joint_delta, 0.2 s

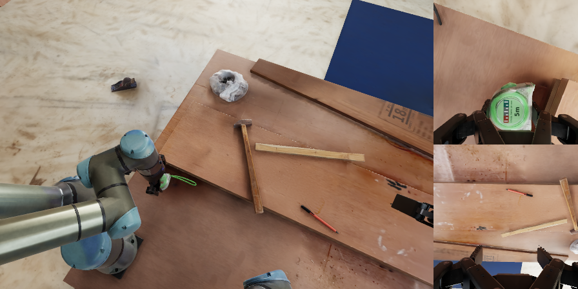R joints 46 -128 110 -95 -72 -40, 369 -353 406, 48 -1 -88, 0 100 -2, 88. L joints 54 -115 152 -128 -91 37, 265 269 32, 0 -1 -100, 95 31 0, 64. Camera 113 -30 881, 40 19 -90, 43 -90 0

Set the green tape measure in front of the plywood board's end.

L500562533408500500460
